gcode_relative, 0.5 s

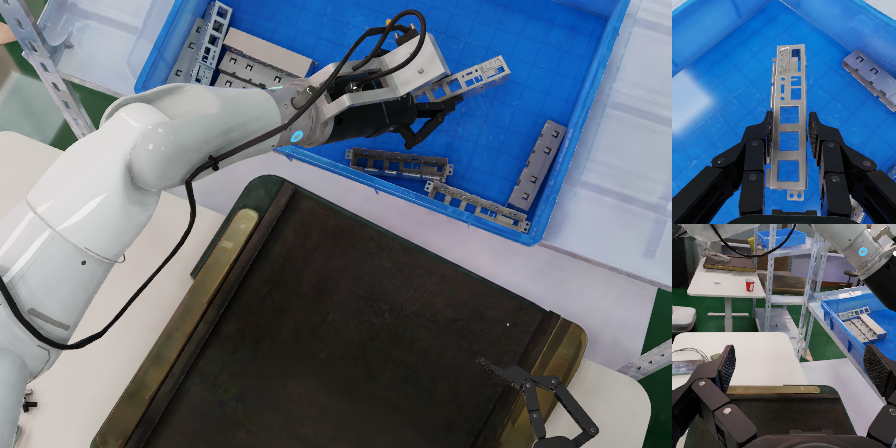R 392 -72 530, 23 97 -11, 97 -22 14, 99. L 772 52 423, 70 -45 -55, -65 -72 -24, 29. Camera 223 -41 1285, 36 16 -92, 40 -92 0

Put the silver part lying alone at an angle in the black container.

T2 G91 G1 X-0.9 Y0.1 Z2.8 A0.2 B0.0 C0.0 S21.4
